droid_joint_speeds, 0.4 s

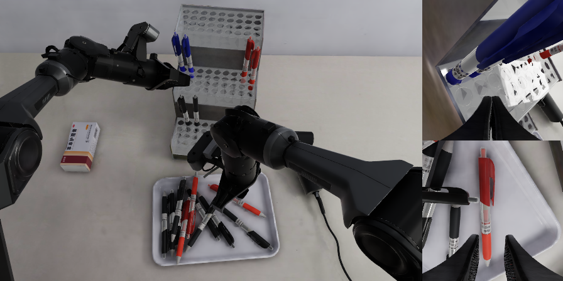R joints 44 123 -88 -3 66 -13, 298 -31 66, -1 -6 -100, 85 -52 2, 23. L joints -5 129 -98 -65 57 54, 504 96 165, 30 -78 -55, -53 -62 58, 0. Camera 12 5 718, 52 4 -85, 4 -100 -2

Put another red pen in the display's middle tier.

[-0.01, -0.01, 0.03, 0.00, -0.03, 0.00, 0.77, 0.00, 0.00, 0.00, 0.00, 0.00, 0.00, 1.00]
